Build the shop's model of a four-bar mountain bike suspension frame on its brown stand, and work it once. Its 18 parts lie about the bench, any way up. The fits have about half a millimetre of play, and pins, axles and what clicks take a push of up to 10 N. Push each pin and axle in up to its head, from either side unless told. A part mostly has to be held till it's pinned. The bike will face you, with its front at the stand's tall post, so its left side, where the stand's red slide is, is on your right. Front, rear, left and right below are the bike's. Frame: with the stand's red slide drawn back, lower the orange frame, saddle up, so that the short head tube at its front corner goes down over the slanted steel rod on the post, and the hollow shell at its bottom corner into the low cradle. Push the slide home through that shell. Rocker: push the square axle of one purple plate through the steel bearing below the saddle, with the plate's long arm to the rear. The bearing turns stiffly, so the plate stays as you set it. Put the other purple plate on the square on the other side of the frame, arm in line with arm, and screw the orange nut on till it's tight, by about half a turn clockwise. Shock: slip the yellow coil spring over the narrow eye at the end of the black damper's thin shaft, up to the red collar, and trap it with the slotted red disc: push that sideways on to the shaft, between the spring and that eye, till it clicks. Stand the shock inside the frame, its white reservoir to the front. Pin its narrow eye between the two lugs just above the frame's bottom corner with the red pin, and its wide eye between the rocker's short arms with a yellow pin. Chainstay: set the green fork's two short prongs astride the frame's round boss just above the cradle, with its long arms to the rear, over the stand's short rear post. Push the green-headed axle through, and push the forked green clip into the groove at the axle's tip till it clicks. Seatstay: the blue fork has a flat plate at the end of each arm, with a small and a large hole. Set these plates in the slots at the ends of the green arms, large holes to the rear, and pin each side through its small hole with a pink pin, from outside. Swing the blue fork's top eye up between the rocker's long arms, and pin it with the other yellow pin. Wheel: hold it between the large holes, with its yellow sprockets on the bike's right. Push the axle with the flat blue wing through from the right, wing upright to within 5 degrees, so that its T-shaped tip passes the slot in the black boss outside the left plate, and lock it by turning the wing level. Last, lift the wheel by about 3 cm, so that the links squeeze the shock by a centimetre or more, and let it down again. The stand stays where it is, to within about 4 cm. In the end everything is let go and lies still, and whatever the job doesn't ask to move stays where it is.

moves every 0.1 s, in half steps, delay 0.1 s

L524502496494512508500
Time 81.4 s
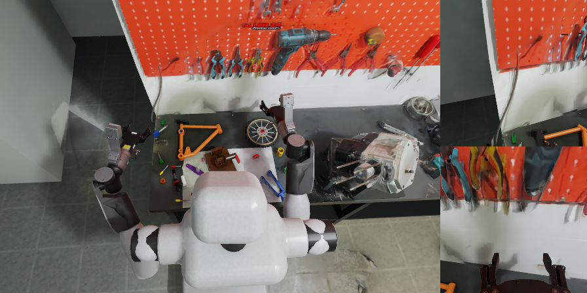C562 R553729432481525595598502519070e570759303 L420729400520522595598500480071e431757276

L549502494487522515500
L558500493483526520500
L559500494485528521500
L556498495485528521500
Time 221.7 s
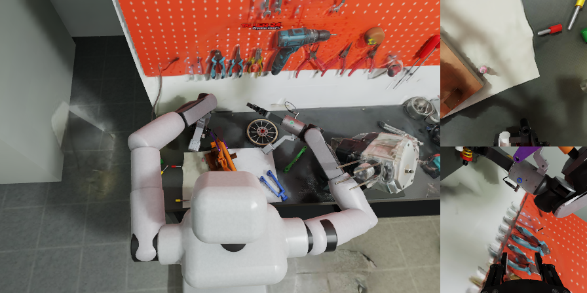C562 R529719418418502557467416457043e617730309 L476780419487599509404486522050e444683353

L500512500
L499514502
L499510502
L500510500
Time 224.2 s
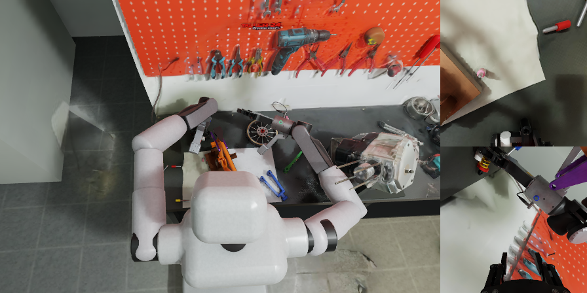C562 R518736423414514548459425448043e609732319 L476786419487599509404485523060e445685354

R438540503506482484500 L507446495
R438536503506484484500 L507434498
R440534500506484484513 L474460491504504501500e454472490
R441532496506482484513 L442486486506508502500e426480486
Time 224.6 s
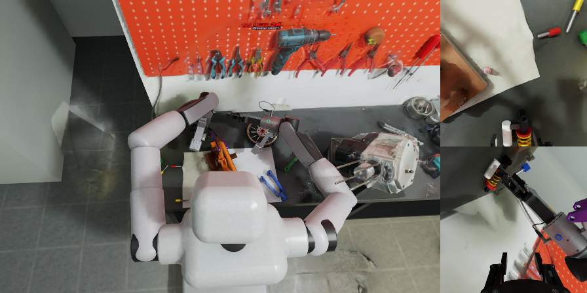C562 R507745423411523539457433440048e603731327 L475776418486598510404484524060e441680352

R443534494506484484508 L431500477504506501500
R445534491506484484500 L439498467503506500463
R449536489507482485500 L441496459501508498463
R451536490507484485500 L440498456500508497475
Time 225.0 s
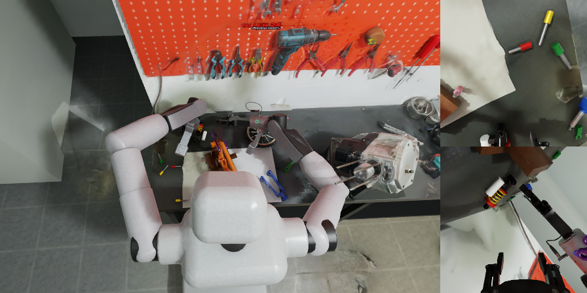C562 R497753421410532529457441431056e597730333 L462776412486598514406482529031e427676348

R468520497505492491500 L463498472500504497492
R471518494505490491500 L466500469500504497500
R470532493509486486500 L460502457499508494500
R462536489510484485500 L447502448499508494500
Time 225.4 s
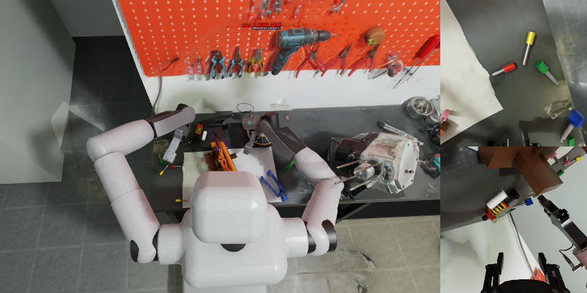C562 R491759419411539523458448425056e593728338 L453776404489598514407484534024e415675342

R474520494506492489500 L468500466500506497500
R478520495506492489500 L474502463499506494500
R477530494510488485500 L467504449499510492500
R472536493511486483500 L456506440498510490500
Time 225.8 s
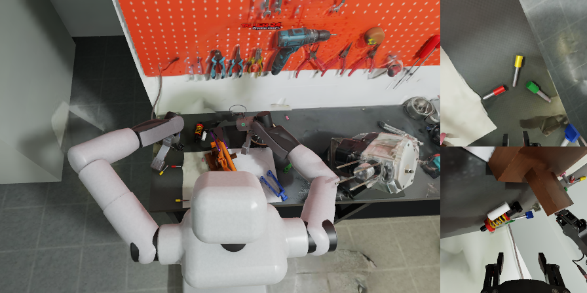C562 R486765418413546519459457420056e590727341 L446777396493599515409488540024e405675334

R481518495506490489500 L474504463498506493500
R485518496506492489500 L476502460498506493500
R486526499510490485500 L472502446500512490500e453502440
R481530495511488483500 L464504434499512489500
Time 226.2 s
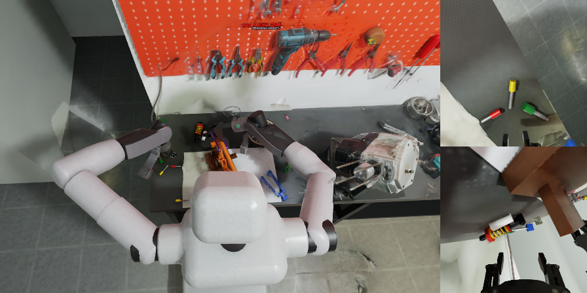C562 R484770417417554515462465415056e586725344 L440777386500599515412493547024e395676324

R487514497508492491500 L476502460498506493500
R491512498508492491500 L478498461501506493500
R496518502510492485500 L473496454502510491500
R492516501509492486500 L471498450499506492500
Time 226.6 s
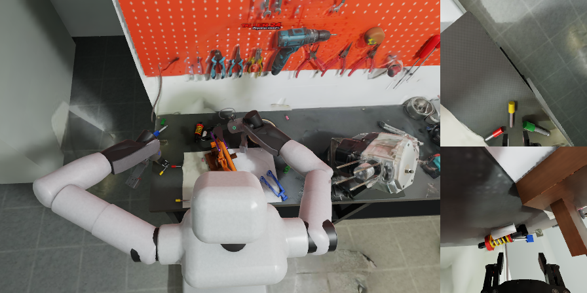C562 R482774417421560514464474410056e584723346 L434778377507599515415498553024e387678312

R492512501506492489500 L477496462501506493500
R494508501505494494500 L486498476499504494500
R497512503510492485500 L493500489
R502520504516488474500e485460524
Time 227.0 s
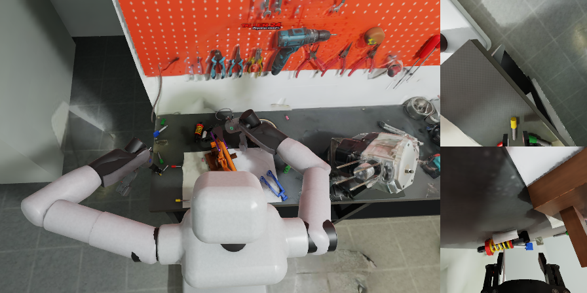C562 R482778417426566514467482408056e582720348 L431777372511598515417501556024e384680303

R497508503511492483500e491462521
R505502509512492482500
R508502512515490476500
R501498508510492482500
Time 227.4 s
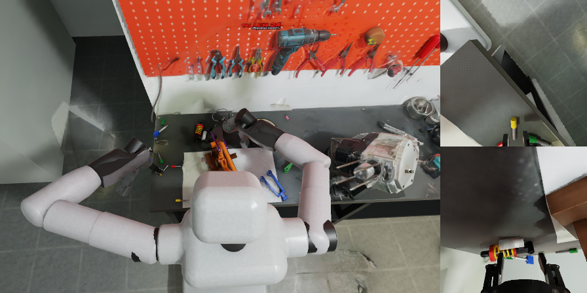C562 R484780418436575516471495404056e580714352 L431777372511598515417501556024e383680303

R501494506509492486500e489462517
R508494509508494484500e489456517
R511490515510494482500
R505490512510494485500
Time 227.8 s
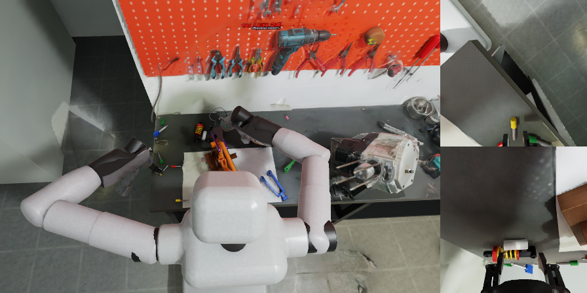C562 R485779420443581517475502403056e578708354 L431777371511598515417501556024e383680303

R502496507506496492500
R499496502e496486505
Re497488503
hold
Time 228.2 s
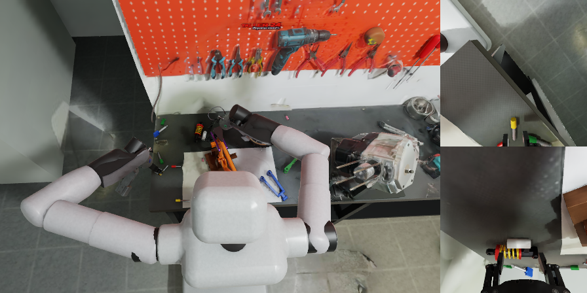C562 R485778420446582517477505403056e577705355 L431777371511598515417501556024e383680303

hold
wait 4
R489514504
R482526506
R482530503
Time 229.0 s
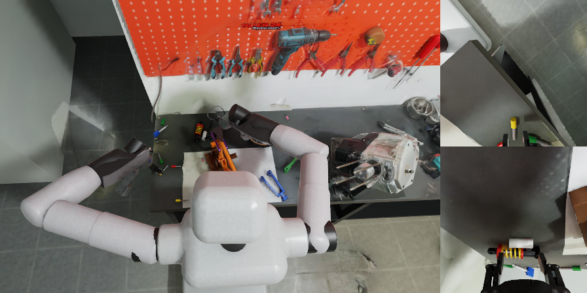C562 R483780421446582518477506403056e575705355 L431777371511598515417501556024e383680303

R486526504497498500500
R489520504e479496503
R493518502e485494503
R496514505
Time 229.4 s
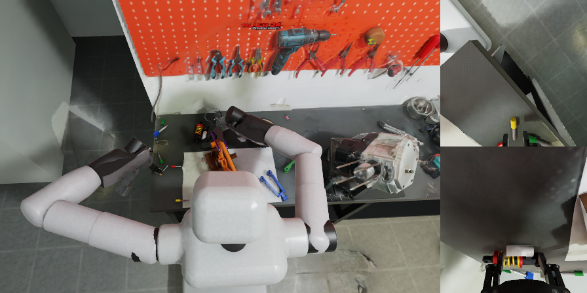C562 R481784422445582516478505403056e570706356 L431777371511598515417501556024e383680303

R493512505
R492512504
R493514499
R497510497500500500489
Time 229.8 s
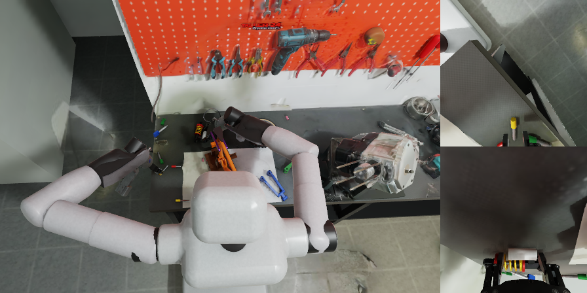C562 R480786423445582517478505403056e568706356 L431777371511598515417501556024e383680303

R501506498500500500489
R503502500500500500479
R503502500500500500485
R503502500500500500487
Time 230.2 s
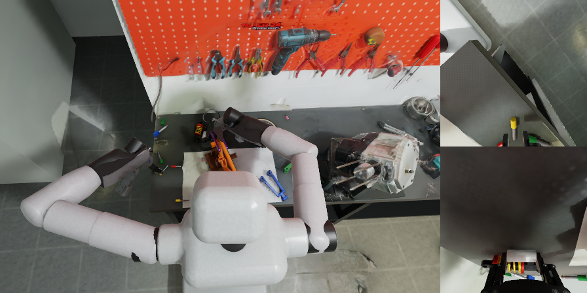C562 R479786422445582517478505403045e567707356 L431777371511598515417501556024e383680303

R503502500500500500487
R502502501500500500487
hold
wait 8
R500474500496502499490 L501500498
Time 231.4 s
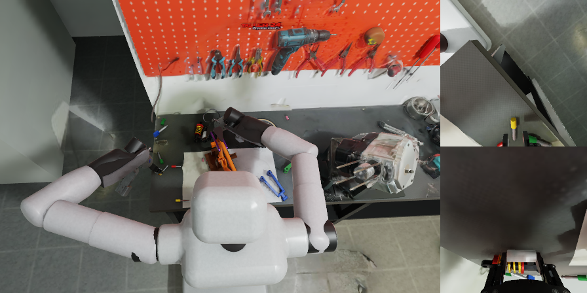C562 R479786423445582517478505403045e567706356 L431777371511598515417501556024e383680303

R500444500492502501490
R489456504479506506490
R484482507470510509490
R485496506468516510490
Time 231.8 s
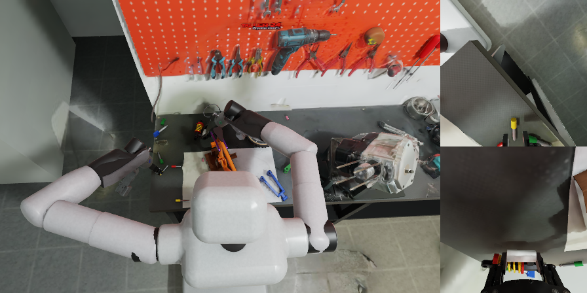C562 R479781422444582509475493403045e564704357 L431777371511598515417501556024e383680303

R483496502470518514490
R486492504472520515490
R488490505473524514490
R490484510474526515490
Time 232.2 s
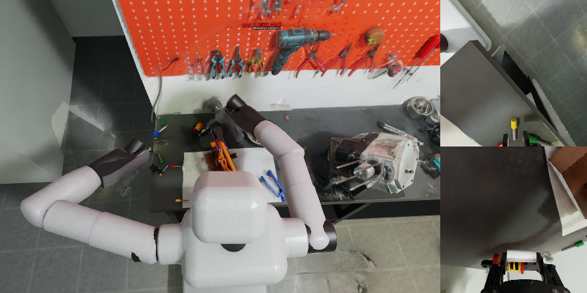C562 R477780423437577499462467414045e554706356 L431777371511598515417501556024e383680303

R493482512476526516490
R496482517480528517490
R498480519480530517490 Le498510496
R508478522480530517490 Le498510496
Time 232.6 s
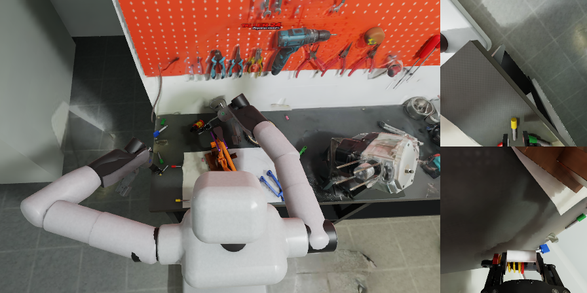C562 R477777426428570501450449430045e554709355 L431777371511598515417501556024e383680303

R512478526483532517490
R518478525486534517490
R523474522488532518490
R534474512490532518490
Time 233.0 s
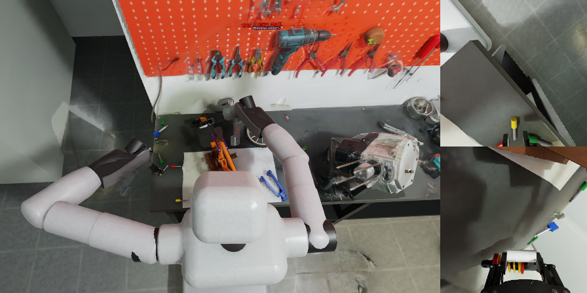C562 R480774431423563511442438447045e562713354 L431777371511598515417501555024e383681303

R540474508492534516490
R553474487492532519490
R557470472493532521490e611550438
R539484478497520513490e573524459
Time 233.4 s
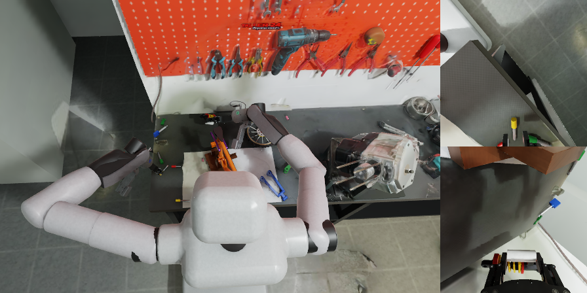C562 R490769430421553529439427469045e582723346 L431777371511598515417501556024e383681303

R534488466498510509490
R535476454497514513490
R547476446497518513490
R531488463499510507490
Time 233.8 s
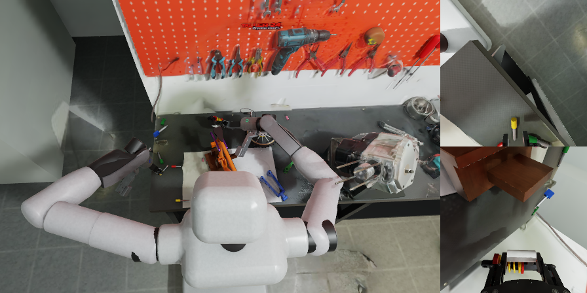C562 R498766422420548537442422477045e596728336 L431777371511598515417501556024e383681303

R524488458498506509490
R528476448497508513490
R535478438498508512490
R524486458499506507490
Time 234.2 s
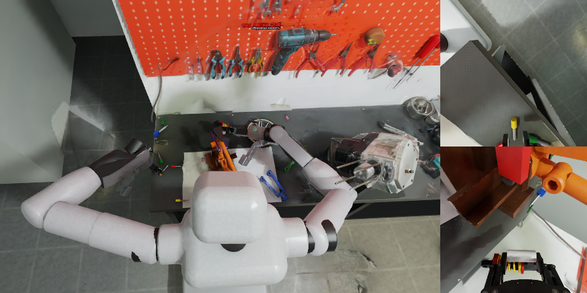C562 R503763413419543540447417481045e606729325 L431777371511598515417501556024e383681303

R521486455496504507490
R520478444497504513490
R526478434497504513490
R518486453496502507490
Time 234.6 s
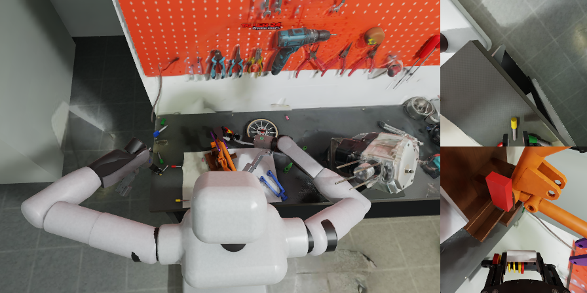C562 R507760404418539542452414484045e614728317 L431777371511598515417501556024e383681303

R516484456496500507490
R517474444496500515490
R522476433496500515490
R515488453496500507490
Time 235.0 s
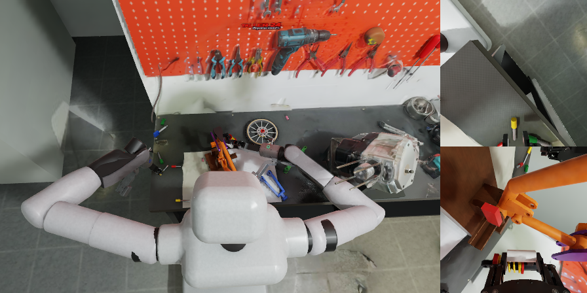C562 R511757393415533541459410487045e621723309 L431777371511598515417501556024e383681303

R513484453495498509490
R512472442493496515490
R516474433492494516490
R510484456494496511490
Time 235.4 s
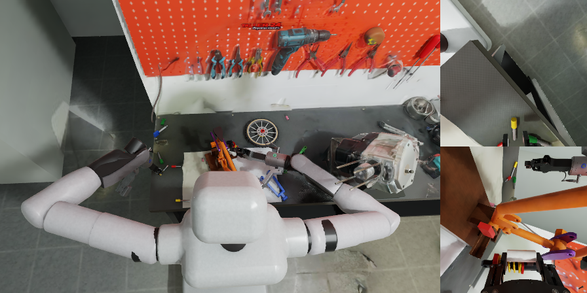C562 R514752380411526537469405491045e627716301 L431777371511598515417501556024e383681303

R509484461492494509490
R506472455492492516490
R508478460491492514490
R505484465491492511490
